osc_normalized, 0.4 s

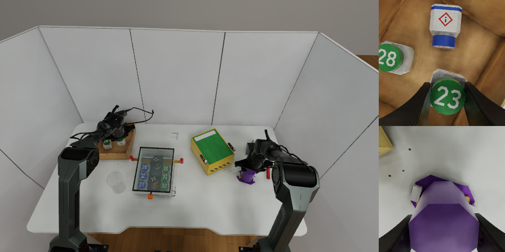R 359 -340 72, 8 0 -100, 1 -100 1, 57. L 532 307 85, 31 20 -93, 49 -87 -2, 33. Camera -103 -45 923, 65 -1 -76, 1 -100 2

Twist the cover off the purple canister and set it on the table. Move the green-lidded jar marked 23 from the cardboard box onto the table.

[-0.002, 0.004, 0.000, 0.000, 0.011, 0.251, 0.68, -0.304, -0.067, 0.239, 0.003, 0.010, -0.131, 1.00]
